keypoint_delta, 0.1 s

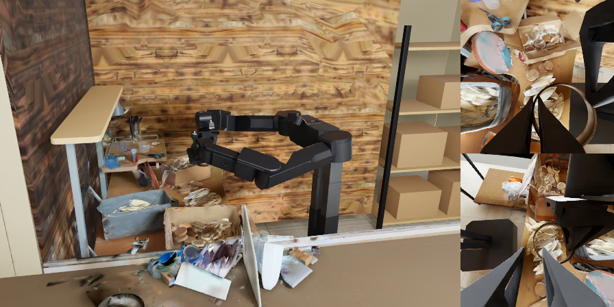R -89 627 1744, 20 76 -62, -95 0 -31, 29. L -157 663 1703, -28 71 65, 92 0 40, 7. Base. Camera 864, 0 34 94, 100 0 0

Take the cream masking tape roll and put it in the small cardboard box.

R502510488506503508497504504 L500500500493500497507500503
